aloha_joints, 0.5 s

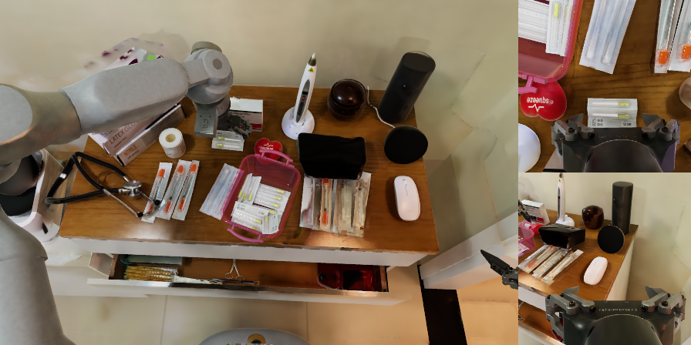R joints -144 48 110 121 55 -32 -49, 294 -463 165, 73 31 -60, 37 -93 -3, 102. L joints 144 66 -87 -76 11 -37 50, 588 86 24, 14 -7 -99, 8 100 -6, 92. Camera 91 -9 852, 44 1 -90, 3 -100 0
[2.513, 1.154, -1.512, -1.334, 0.197, -0.654, 0.874, 0.90, -2.508, 0.835, 1.921, 2.113, 0.952, -0.558, -0.858, 1.00]

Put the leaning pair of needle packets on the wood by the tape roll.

[2.466, 1.147, -1.518, -1.345, 0.147, -0.679, 0.912, 0.90, -2.508, 0.835, 1.921, 2.113, 0.952, -0.558, -0.858, 1.00]
